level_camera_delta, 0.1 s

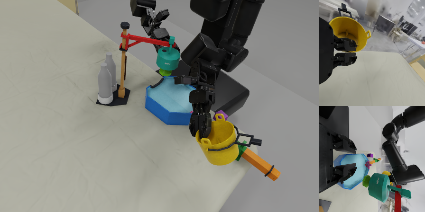R 157 667 972, 59 44 -68, -75 0 -66, 40. L 232 660 504, 0 62 -79, -55 66 51, 6. Camera 865, 9 72 69, 99 -13 0

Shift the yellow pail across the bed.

R500500500500500500499 L493501489501492508494
